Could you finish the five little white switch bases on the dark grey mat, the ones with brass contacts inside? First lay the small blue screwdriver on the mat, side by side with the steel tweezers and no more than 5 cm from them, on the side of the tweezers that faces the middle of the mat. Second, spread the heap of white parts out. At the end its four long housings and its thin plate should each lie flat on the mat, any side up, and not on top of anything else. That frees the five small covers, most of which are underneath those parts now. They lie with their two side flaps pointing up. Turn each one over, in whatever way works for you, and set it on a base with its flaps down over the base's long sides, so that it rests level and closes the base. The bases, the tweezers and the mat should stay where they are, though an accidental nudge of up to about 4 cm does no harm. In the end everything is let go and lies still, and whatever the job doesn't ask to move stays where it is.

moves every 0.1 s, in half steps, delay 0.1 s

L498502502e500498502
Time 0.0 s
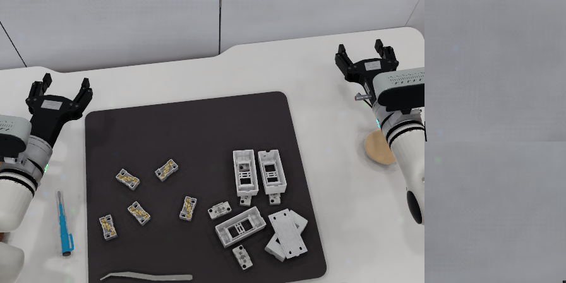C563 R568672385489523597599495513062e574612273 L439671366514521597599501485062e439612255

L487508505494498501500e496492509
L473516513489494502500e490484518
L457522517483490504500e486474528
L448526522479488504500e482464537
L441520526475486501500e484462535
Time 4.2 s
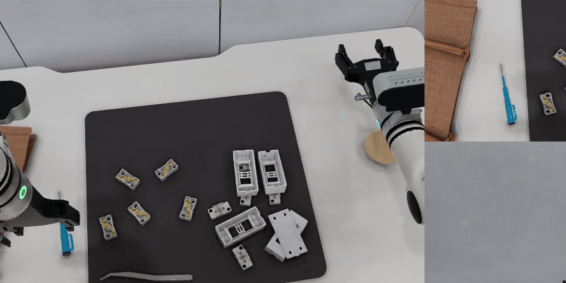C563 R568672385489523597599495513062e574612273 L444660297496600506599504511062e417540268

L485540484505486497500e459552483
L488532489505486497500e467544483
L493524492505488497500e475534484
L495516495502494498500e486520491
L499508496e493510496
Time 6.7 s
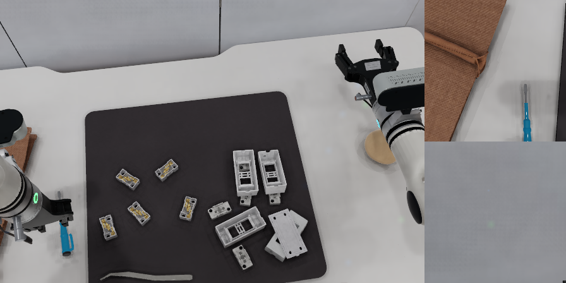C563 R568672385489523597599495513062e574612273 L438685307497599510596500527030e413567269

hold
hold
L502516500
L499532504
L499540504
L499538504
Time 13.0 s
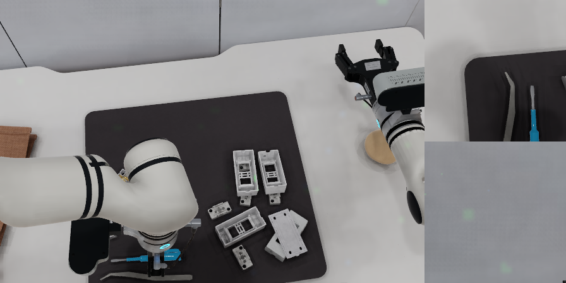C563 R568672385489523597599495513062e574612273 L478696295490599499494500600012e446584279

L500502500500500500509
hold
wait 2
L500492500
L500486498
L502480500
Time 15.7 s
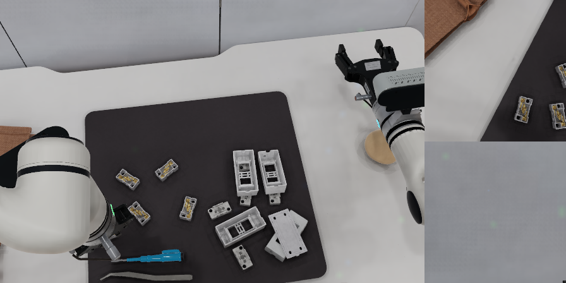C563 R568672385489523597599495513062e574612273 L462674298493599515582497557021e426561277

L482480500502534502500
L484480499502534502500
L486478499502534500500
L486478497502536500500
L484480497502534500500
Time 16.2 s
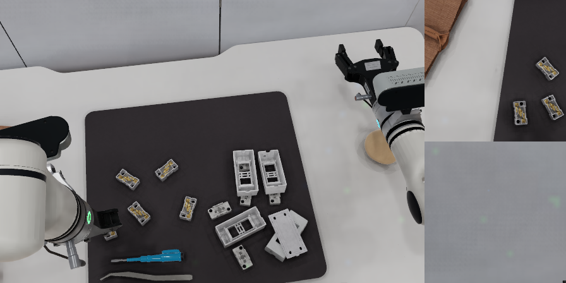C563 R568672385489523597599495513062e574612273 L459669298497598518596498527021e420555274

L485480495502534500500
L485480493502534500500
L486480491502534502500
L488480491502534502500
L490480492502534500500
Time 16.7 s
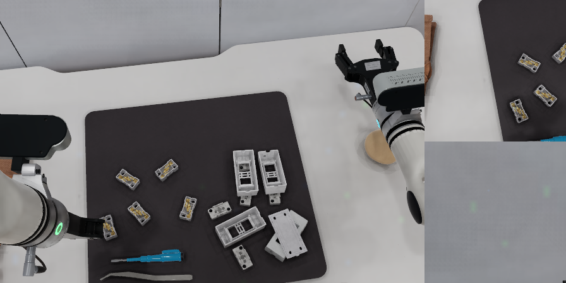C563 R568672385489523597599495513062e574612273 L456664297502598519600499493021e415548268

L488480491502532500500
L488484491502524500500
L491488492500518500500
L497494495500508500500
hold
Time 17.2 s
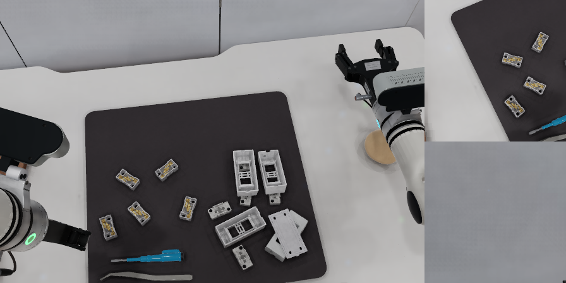C563 R568672385489523597599495513062e574612273 L453660295506598520595500470021e412543264

hold
hold
hold
R496502501e500498502
R487506505495498505500e502494509
R471510512490496510500e504486517
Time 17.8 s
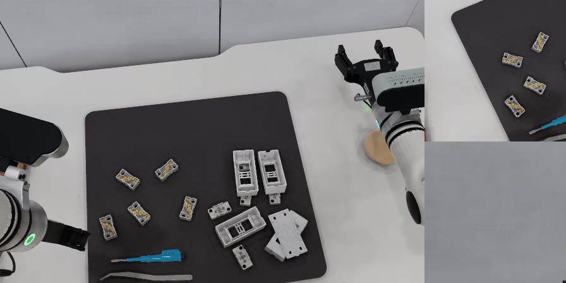C563 R567673385488524596599496513062e574611273 L453660295506598520595500469021e412542264

R457508519485494511500e503478525
R439512519481490514500e503470533
R424512518476488517500e504462540
R417508513472488514500e504452546
R405504504468486514500e507440551
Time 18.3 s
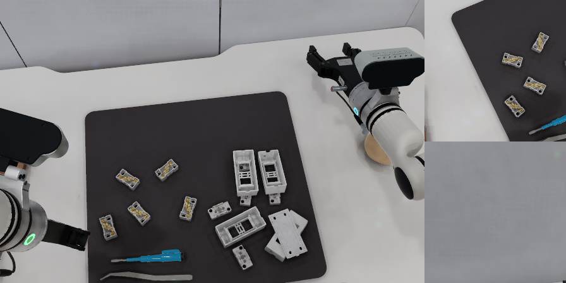C563 R553678387478539589597512519062e575605280 L453660295506598520595500470021e412542264

R401496495466486515500e503432552
R399488482465486511500e500426549
R399482464461484508500e498418547
R405474449460484506500e495408544
R420464436462484498500e492404537
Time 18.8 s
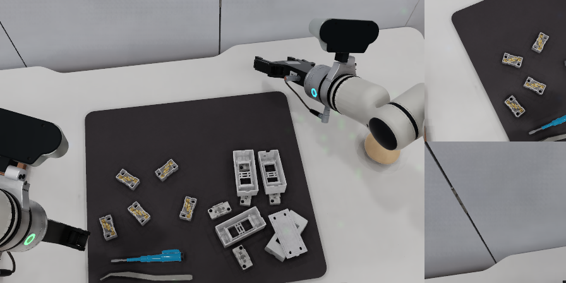C563 R528679380463563568592531522062e575587292 L453660295506598520595500470021e412542264

R429458421462486494500e491398531
R446452411465488490500e487396524
R463446404468486485500e488394516
R483440400474486480500e492398507
R501438400476492478500e494400499
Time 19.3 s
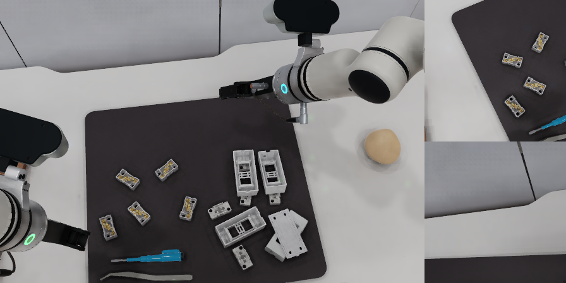C563 R513670356463585538593531521062e573563298 L453660295506598520595500470021e412542264

R517440403481490473500e493406492
R529440412485492474500e495412487
R540440421489492475500e498420481
R547444432493494476500e500428480
R547448443497496477500e500438480
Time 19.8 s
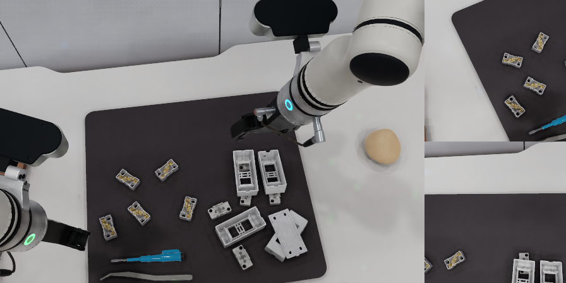C563 R520657331481596521596514523062e572543296 L453660295506598520595500470021e412542264

R543456454500496480500e500450480
R536462465501496484500e500460482
R527472477501498488500e501472486
R517482489502500492500e500484492
R507492497e501492496
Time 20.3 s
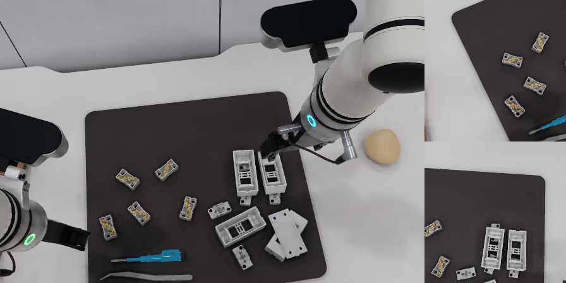C563 R529649321495598520597500524062e572532292 L453660295506598520595500470021e412542264

hold
hold
hold
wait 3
R501520506502502500460
R501542513506504501460
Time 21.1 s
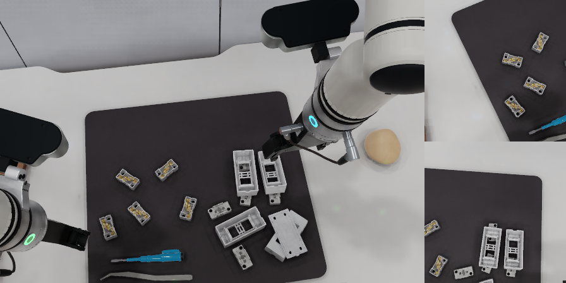C563 R530649322496598521597499524056e571532292 L453660295506598520595500470021e412542264

R499564512506504501465
R498572510506504501485
R498570510506504501495
R498570508506502501500
R500574510507504504500
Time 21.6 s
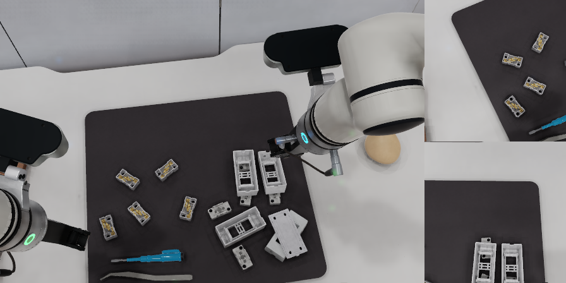C563 R531663327496596529598499518016e565541295 L453660295506598520595500470021e412542264

R502574509506504501500
R503576507506502501500
R502574509506504501500
R503568505504504499500
R500548500
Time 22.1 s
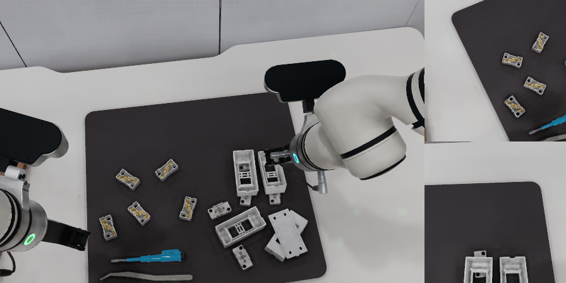C563 R531679332496593536599500513016e563556298 L453660295506598520595500470021e412542264

R500540498500502500500
R500536500
R500534498500502502500
R500528498
R500522498500502500500
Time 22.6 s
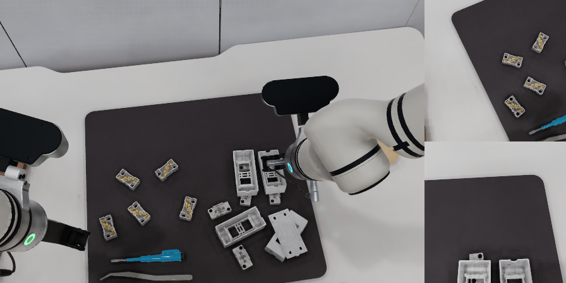C563 R531687334496592538599500511016e562565298 L453660295506598520595500470021e412542264

R498520498
R499514496
R501514496
R501516496
R501520496
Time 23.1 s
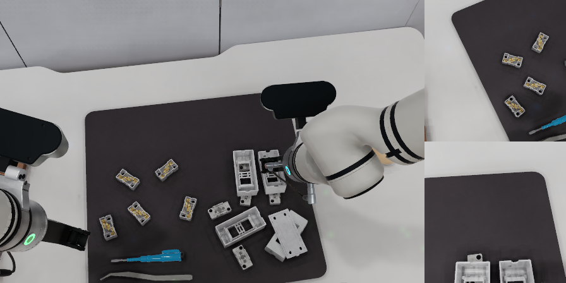C563 R531691334496592538599500511016e561568297 L453660295506598520595500470021e412542264

R499514496
R499508494500500500484
R499504494500500500484
R499504494500500500494
R499504494
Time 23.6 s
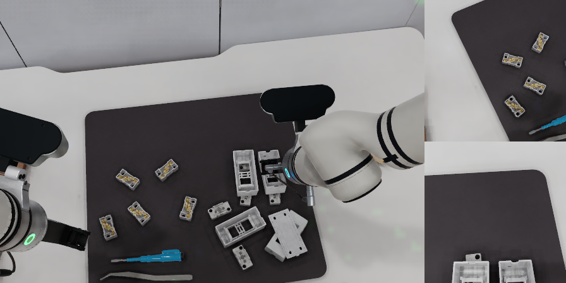C563 R531692334496592539599499511002e561570297 L453660295506598520595500470021e412542264

R499506494
R501504494
R501504494
R499504494
R499504494
R499504494
R501504494
R499504494
R499504494
R499504494
R501504494
R499504494
R499504494
R499504494
R499504494
R500488498
R500472502
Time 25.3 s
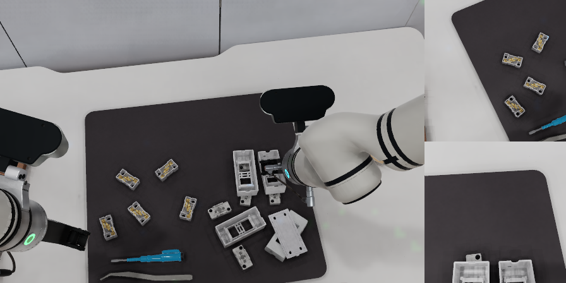C563 R532692334496592539599499511002e562570297 L453660295506598520595500470021e412542264

R495464534508500502499
R493462570516498503499
R495480581518498502499
R496494583518500502499
R494506574516500501499
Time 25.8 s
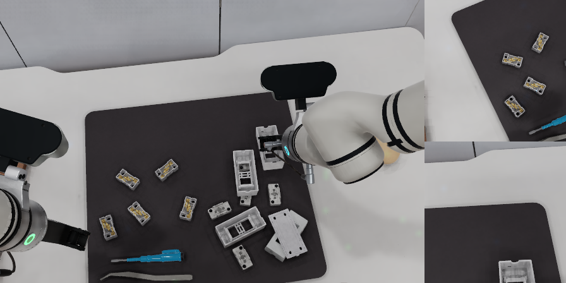C563 R530686346495588547599500512002e562568297 L453660295506598520595500470021e412542264

R497506544510500502499
R495512544510498502499
R495518560512498501499
R496516556512500501499
R494524529508500502499
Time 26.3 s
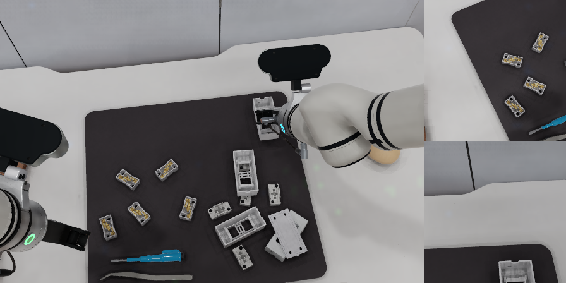C563 R530689361493583556599500512002e560576296 L453660295506598520595500470021e412542264

R494534517
R498530508
R496520501
R498508500502500500514
R500500500500500500514
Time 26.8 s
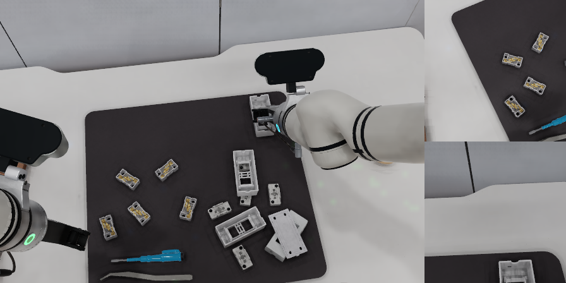C563 R529694364493581558599500513003e558584293 L453660295506598520595500470021e412542264

R500500500500500500511
R499494506
R500494508
R501496504
R501496504
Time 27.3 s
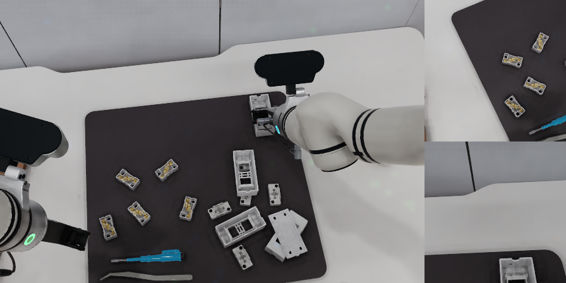C563 R529694364493581558599500513014e558584293 L453660295506598520595500470021e412542264

R502482502
R500468500
R495458485500500500538
R491454467500500500538
R487466448498500498525
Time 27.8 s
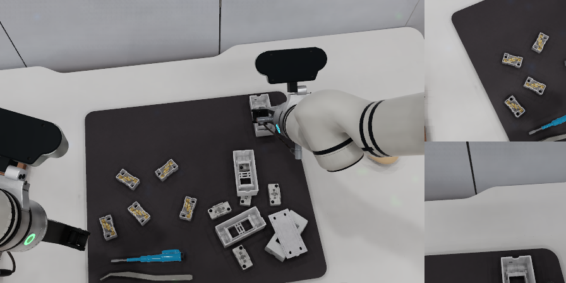C563 R528689360493582557599501512036e559579295 L453660295506598520595500470021e412542264

R486476442498500498507
R486486442
R486488442498500500500
R485490437498502500500
R481490437498502500500
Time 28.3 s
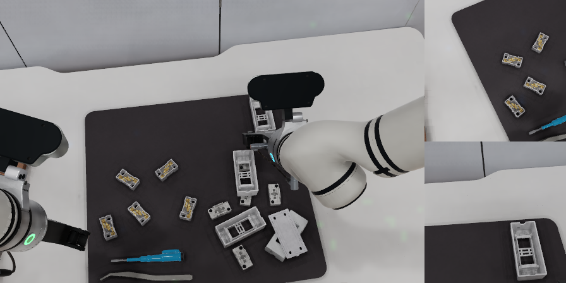C563 R525685345494583555600501510052e560573297 L453660295506598520595500470021e412542264

R481492435497500497500
R478494430
R478494432496500499500
R479494434
R483494445498500500500
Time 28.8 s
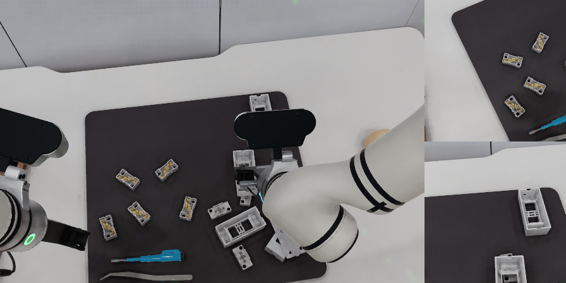C563 R521683328496585553600500508052e556572296 L453660295506598520595500470021e412542264

R485496454
R488496463498500500500
R492498472
R492498478
R492498482
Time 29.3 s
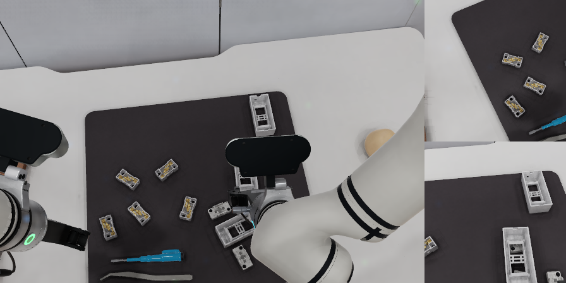C563 R519683319497586552600500507052e552573295 L453660295506598520595500470021e412542264

R491498484
R493498484498500502500
R493498484
R495496487
R496496491
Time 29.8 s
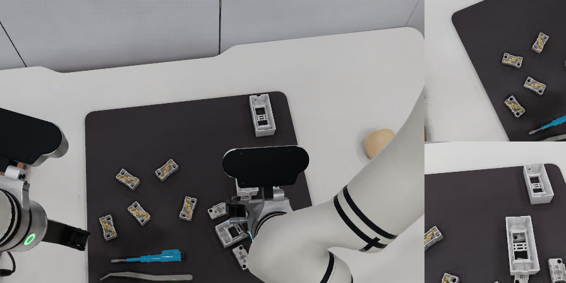C563 R517682315496586551600500507052e551574294 L453660295506598520595500470021e412542264

R495498493
R497500497
hold
hold
hold
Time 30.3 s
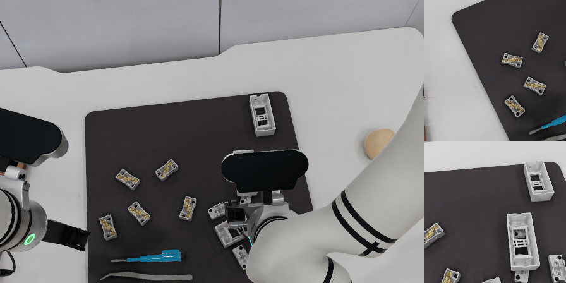C563 R517682313496586551600500507052e550574294 L453660295506598520595500470021e412542264

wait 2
R498502520504500499500
R496504536508500500500
R496510546510500500500
R497516540508500500500
R499516535506500501500
R500512520
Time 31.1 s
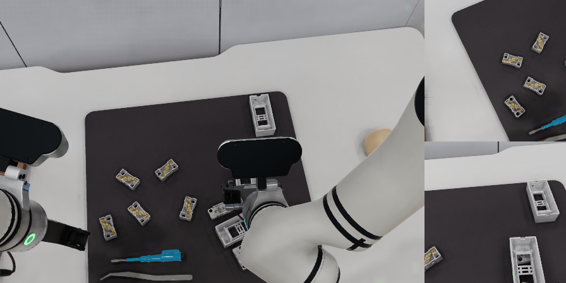C563 R516684323496582557600500507052e550576293 L453660295506598520595500470021e412542264

R503514515502500500500
R501518513
R500518508
R501516506502500498500
R503512507
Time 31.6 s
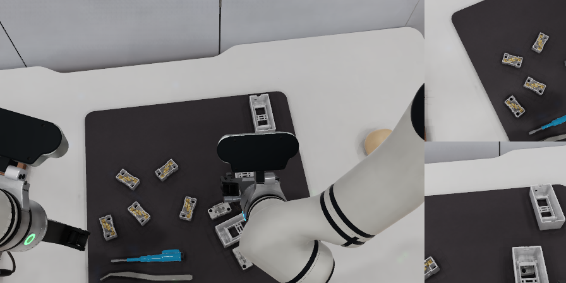C563 R516687327496581559600500507052e550579293 L453660295506598520595500470021e412542264

R502516502
R502516502
R502514498
R501508496498500500460
R503506497498500500460
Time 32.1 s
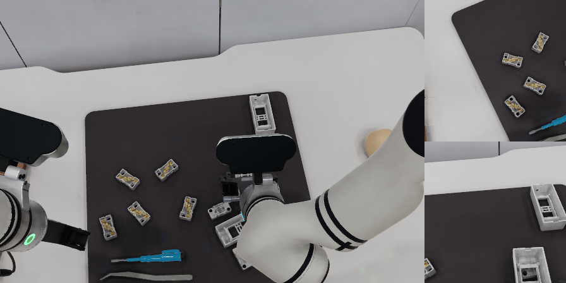C563 R516689328496580560600500507046e550581292 L453660295506598520595500470021e412542264

R502504498500500500460
R500502498500500500466
R500502498500500500466
R502502498498500500466
hold
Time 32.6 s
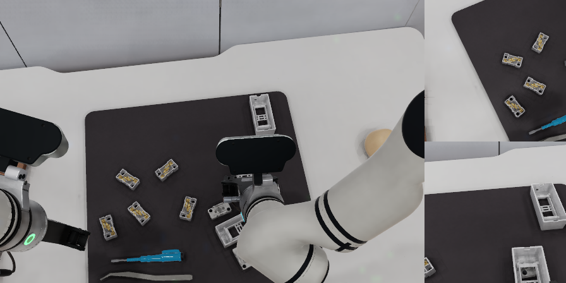C563 R516689328496580560600499507035e549582292 L453660295506598520595500470021e412542264

hold
hold
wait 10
R499490504
R497480512500498500490
R491476541502490500490
